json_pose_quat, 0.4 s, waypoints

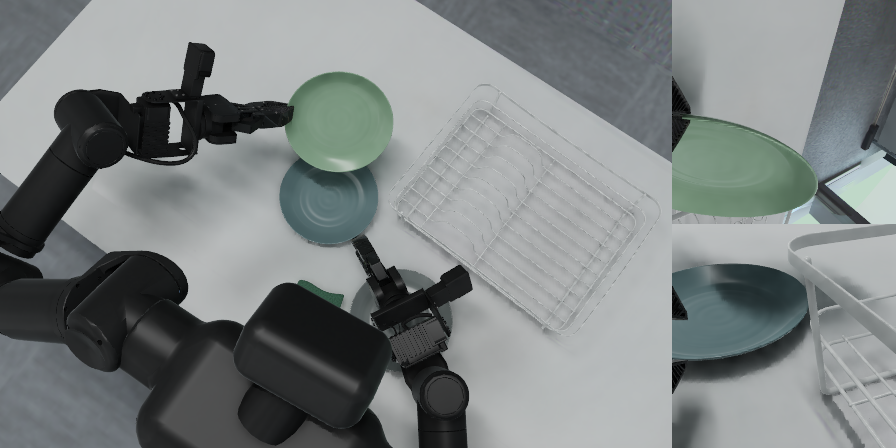R 323 69 58, 43 69 -58, -26 -52 -81, 26. L 420 295 196, 70 -50 -51, -24 -84 49, 3. Camera 26 -74 1433, 22 15 -96, 56 -83 0
{"right": {"position": [0.323, 0.069, 0.058], "rotation": [0.435, -0.862, 0.221, -0.138], "gripper": 0.026}, "left": {"position": [0.420, 0.295, 0.196], "rotation": [0.283, 0.868, -0.007, 0.408], "gripper": 0.003}}

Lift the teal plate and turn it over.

{"left": {"position": [0.455, 0.152, 0.244], "rotation": [0.206, 0.834, -0.222, 0.461], "gripper": 0.000}}
